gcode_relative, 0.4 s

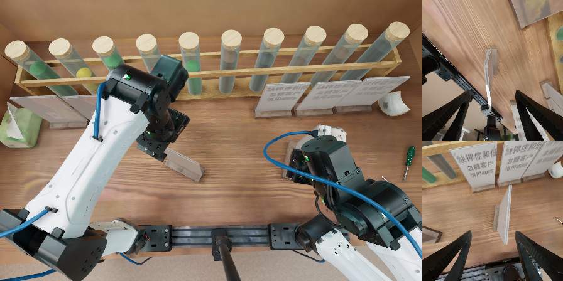R 191 -213 229, 56 -11 -82, -18 -98 1, 71. L 238 128 230, -4 -3 -100, 86 -51 -2, 72. Camera 62 27 786, 31 -1 -95, -2 -100 0

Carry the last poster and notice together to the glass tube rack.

T1 G91 G1 X0.2 Y-11.9 Z-1.4 A-0.6 B1.4 C-3.2 S72.3
T2 G91 G1 X-1.5 Y0.9 Z0.5 A0.1 B0.4 C-0.1 S71.9
